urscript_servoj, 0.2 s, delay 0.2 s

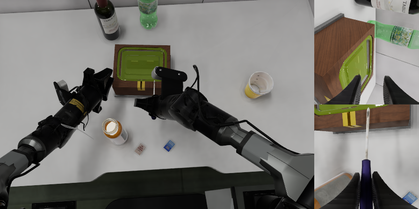R joints 47 103 -74 1 43 56, 287 5 145, 27 31 -91, -11 -93 -35, 12. L joints -19 93 -34 20 -32 -113, 377 132 149, 77 -47 -42, 46 -4 89, 24. Camera 97 7 862, 26 -1 -97, -4 -100 0
servoj([0.8184, 1.7965, -1.2845, 0.0201, 0.7591, 0.9770]) # right
rq_move(223) # right
servoj([-0.3351, 1.6170, -0.5881, 0.3555, -0.5562, -1.9751]) # left
rq_move(194) # left

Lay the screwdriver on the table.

servoj([0.6963, 1.7965, -1.0229, -0.4890, 0.5131, 1.0614]) # right
rq_move(255) # right
